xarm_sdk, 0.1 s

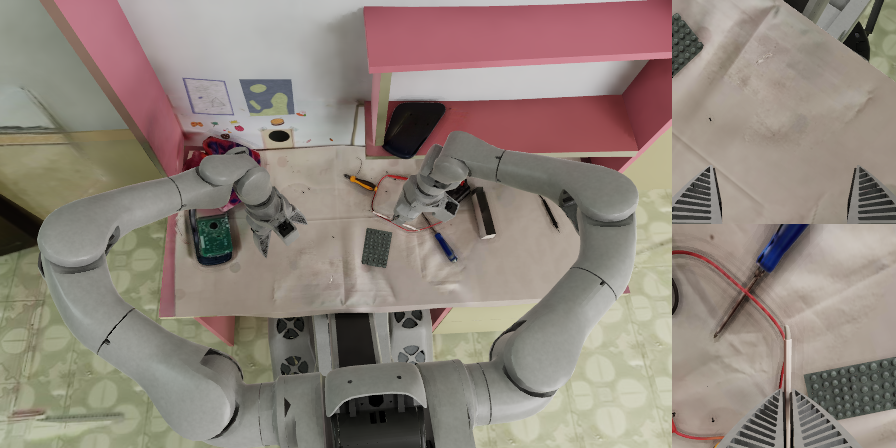R 486 -145 52, 11 20 -97, -87 49 0, 5. L 438 154 109, 0 -10 -99, -57 82 -9, 119. Camera -42 41 1258, 40 -2 -92, -9 -100 -2
right.set_servo_cartesian([485.7, -144.6, 52.1, -180.0, 13.0, -119.4])
right.set_gripper_position(34)
left.set_servo_cartesian([437.5, 154.0, 109.2, -175.1, -3.3, -145.4])
left.set_gripper_position(845)

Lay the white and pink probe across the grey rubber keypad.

right.set_servo_cartesian([474.2, -134.6, 51.1, -180.0, 13.0, -114.5])
right.set_gripper_position(0)
left.set_servo_cartesian([437.4, 154.0, 109.0, -175.1, -3.4, -145.4])
